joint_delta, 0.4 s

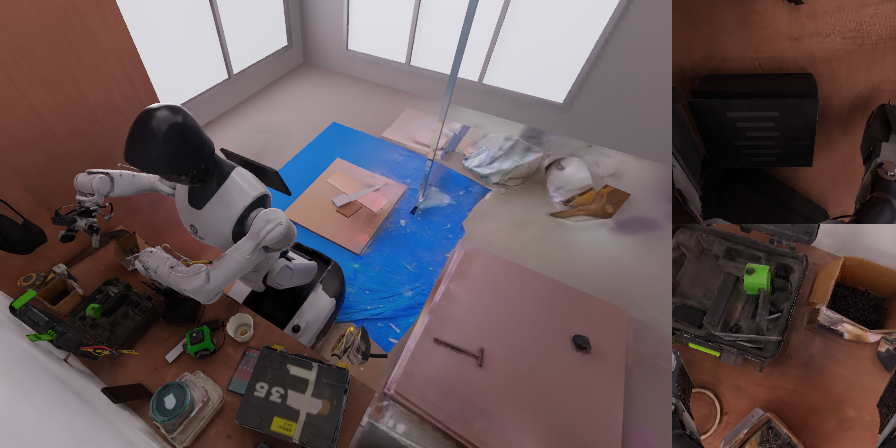R joints -111 -45 149 -122 -10 -28 73, 357 -445 281, 77 31 -57, 39 -92 3, 120. L joints 11 -112 16 -65 17 -9 -67, 243 -201 13, -2 -11 -99, -98 18 0, 99. Camera 473 769 1278, -55 -34 -76, -53 85 0

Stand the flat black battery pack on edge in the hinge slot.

L503502497500502504498460
